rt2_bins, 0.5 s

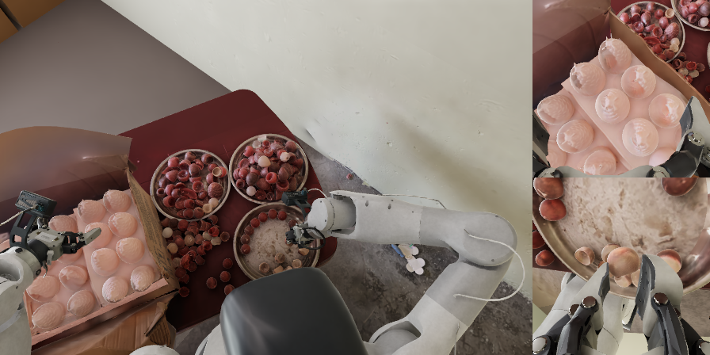R 337 -76 82, 3 38 -93, 12 -92 -37, 25. L 360 439 342, 75 -30 -58, -39 -92 -2, 126. Camera 43 17 1169, 42 -3 -91, -9 -100 -1

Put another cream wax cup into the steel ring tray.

0 136 101 115 120 134 127 255 128 128 128 128 128 128 0
